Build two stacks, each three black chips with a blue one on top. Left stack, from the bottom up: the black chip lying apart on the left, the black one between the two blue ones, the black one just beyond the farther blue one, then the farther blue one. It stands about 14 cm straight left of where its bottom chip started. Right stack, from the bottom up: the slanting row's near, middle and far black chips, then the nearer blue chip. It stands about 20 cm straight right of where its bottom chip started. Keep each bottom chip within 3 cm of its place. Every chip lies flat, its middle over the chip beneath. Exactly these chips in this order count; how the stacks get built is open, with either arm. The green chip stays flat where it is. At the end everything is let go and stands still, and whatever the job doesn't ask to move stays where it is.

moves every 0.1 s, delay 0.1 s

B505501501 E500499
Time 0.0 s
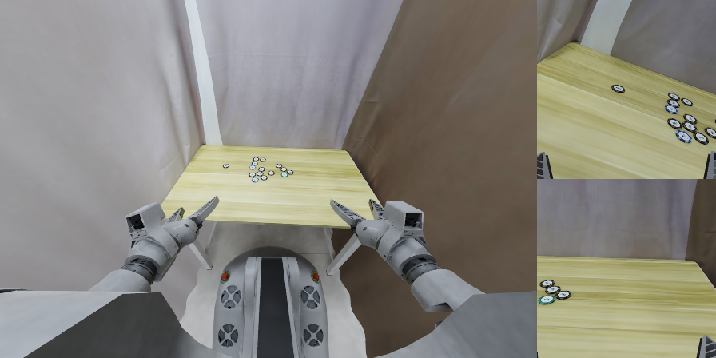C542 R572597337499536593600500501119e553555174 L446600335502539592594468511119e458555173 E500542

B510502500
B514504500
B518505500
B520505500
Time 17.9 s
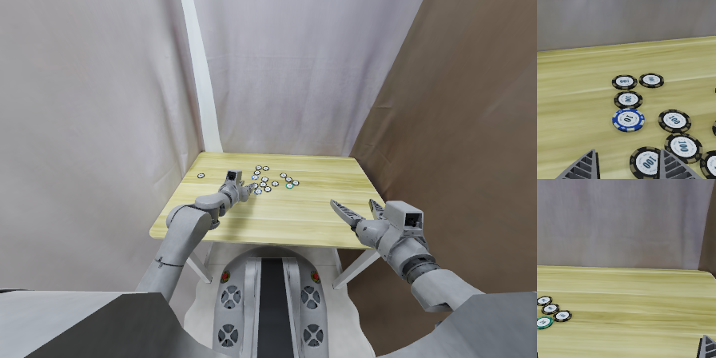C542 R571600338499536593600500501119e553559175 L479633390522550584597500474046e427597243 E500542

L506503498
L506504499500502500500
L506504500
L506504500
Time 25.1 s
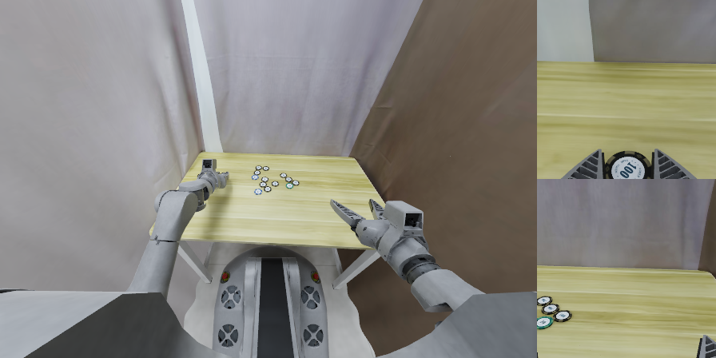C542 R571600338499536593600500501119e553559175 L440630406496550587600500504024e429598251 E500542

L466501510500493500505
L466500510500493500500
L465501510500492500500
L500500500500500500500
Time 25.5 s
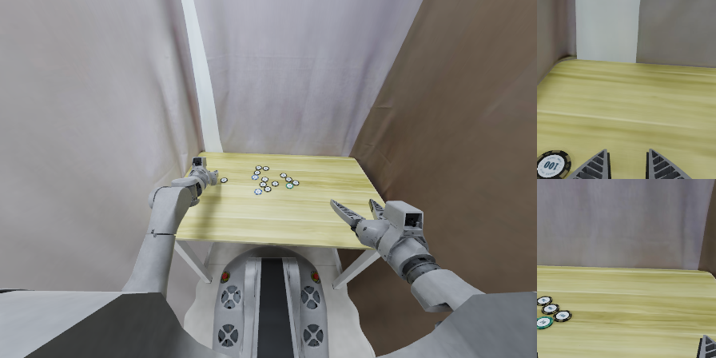C542 R571600338499536593600500501119e553559175 L428631409489550586599500513028e429597253 E500542

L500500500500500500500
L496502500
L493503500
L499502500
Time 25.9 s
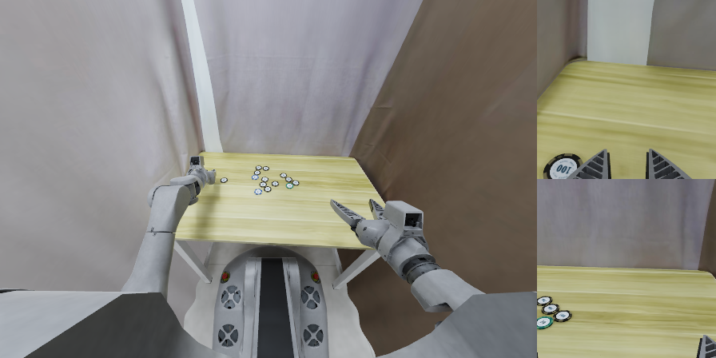C542 R571600338499536593600500501119e553559175 L426630409487550586599500515028e429597254 E500542

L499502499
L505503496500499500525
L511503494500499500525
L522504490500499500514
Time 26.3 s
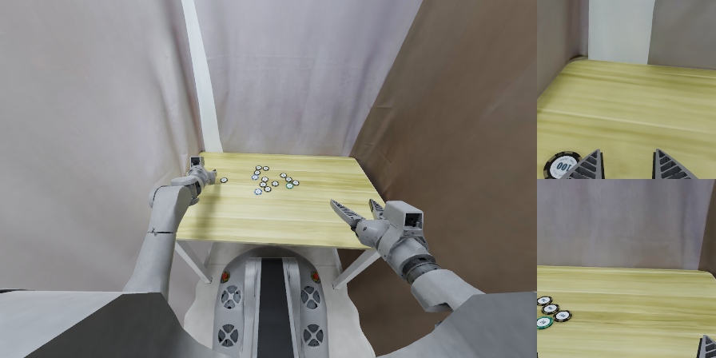C542 R571600338499536593600500501119e553559175 L428631408487550585599499515050e431598253 E500542

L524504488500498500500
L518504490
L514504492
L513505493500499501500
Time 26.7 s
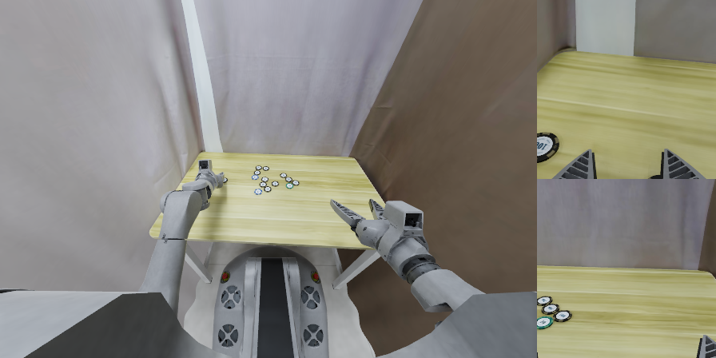C542 R571600338499536593600500501119e553559175 L435632405485550585599499517051e436600251 E500542

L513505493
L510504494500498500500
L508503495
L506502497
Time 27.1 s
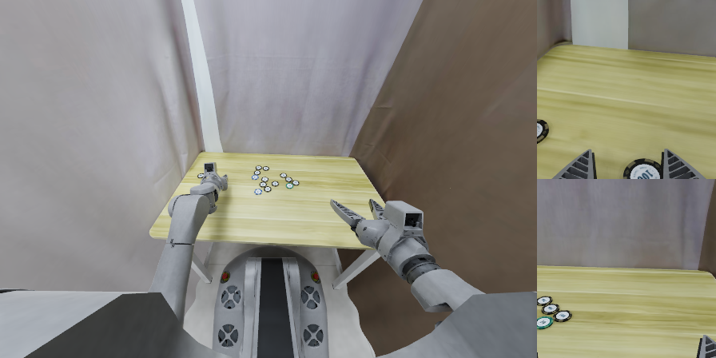C542 R571600338499536593600500501119e553559175 L440634402484551584598500519051e438600249 E500542

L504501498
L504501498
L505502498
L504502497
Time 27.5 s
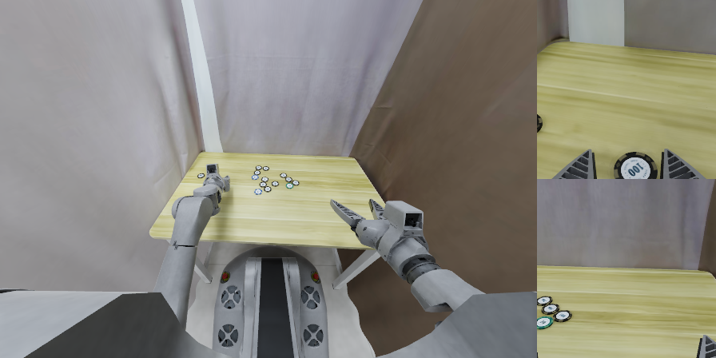C542 R571600338499536593600500501119e553559175 L442635402484551585598500519051e440600248 E500542

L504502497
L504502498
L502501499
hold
